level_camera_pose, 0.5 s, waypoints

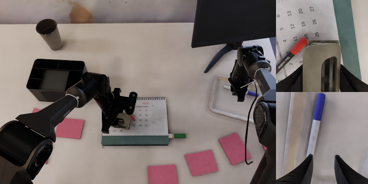R 361 795 404, 16 99 -1, -12 1 -99, 31. L -89 778 278, 19 97 -13, -21 -9 -97, 46. Camera 849, -2 90 44, 100 2 0
R590699351516599499488501401031 L478695320519597487479491403046

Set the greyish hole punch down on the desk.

R547694345511599506575496434031 L446695301523597490483494402000
